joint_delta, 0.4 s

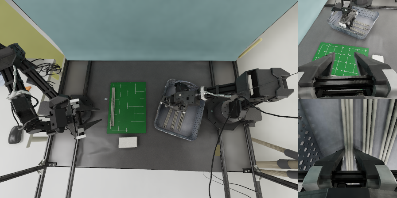R joints -3 13 35 -2 45 108, 32 -147 15, 0 -2 -100, -38 -92 2, 18. L joints -59 -40 47 64 77 -83, -65 212 277, 30 -83 -46, -95 -28 -12, 39. Camera -141 -5 809, 27 1 -96, 2 -100 0

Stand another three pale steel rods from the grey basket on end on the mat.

R503407455504636492494 L500500500500500500501
